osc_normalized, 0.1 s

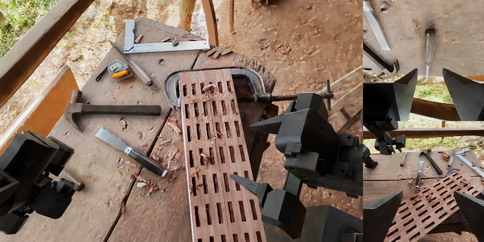R 182 -101 281, 39 65 -65, 85 -52 -1, 86. L 214 310 103, 34 16 -93, -78 59 -18, 43. Camera 98 12 610, 41 -4 -91, -9 -100 0

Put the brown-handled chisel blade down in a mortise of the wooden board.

[0.000, 0.000, 0.000, 0.000, 0.000, 0.000, -1.00, -0.001, 0.003, -0.013, 0.013, 0.012, -0.012, -0.03]
